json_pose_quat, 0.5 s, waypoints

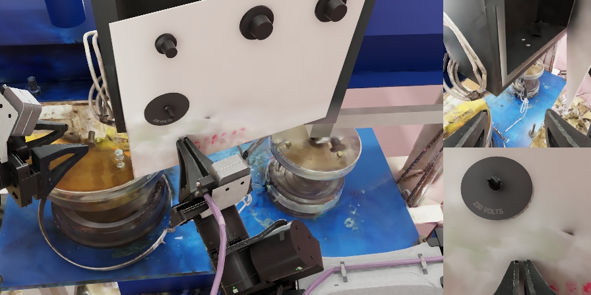R 150 10 516, 80 40 45, 46 -89 -3, 4. L 159 163 522, 62 -75 -22, -77 -64 1, 45. Camera -248 2 970, 66 -6 -75, -5 -100 5
{"right": {"position": [0.150, 0.010, 0.516], "rotation": [0.209, -0.511, -0.110, -0.827], "gripper": 0.004}, "left": {"position": [0.159, 0.163, 0.522], "rotation": [0.267, 0.710, -0.328, 0.563], "gripper": 0.045}}

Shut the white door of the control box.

{"right": {"position": [0.212, 0.025, 0.508], "rotation": [0.066, -0.601, -0.059, -0.794], "gripper": 0.003}, "left": {"position": [0.160, 0.163, 0.523], "rotation": [0.269, 0.708, -0.333, 0.561], "gripper": 0.046}}
